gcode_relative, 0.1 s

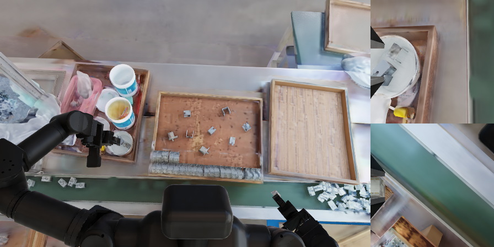R 149 -365 122, 55 12 -83, 57 66 48, 27. L 365 354 119, 10 -20 -98, -1 98 -20, 37. Camera 47 19 1227, 36 2 -93, 5 -100 0

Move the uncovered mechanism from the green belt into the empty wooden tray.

T1 G91 G1 X13.3 Y-8.4 Z-3.3 A-1.6 B-0.9 C-0.4 S0.0
T2 G91 G1 X0.0 Y0.0 Z0.0 A0.0 B0.0 C0.0 S38.0
